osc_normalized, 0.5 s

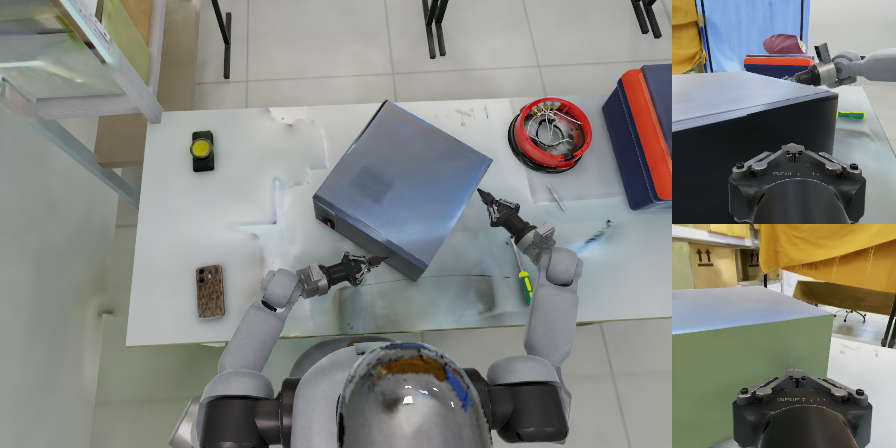R 517 -358 92, 85 45 -28, 47 -88 0, 0. L 331 -76 107, 29 -93 -24, -95 -30 0, 0. Camera 65 59 1228, 31 -1 -95, -5 -100 -1

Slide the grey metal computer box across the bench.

[0.051, 0.043, 0.087, -0.001, -0.003, 0.003, 1.00, 0.043, -0.021, 0.103, 0.000, 0.000, 0.000, 1.00]
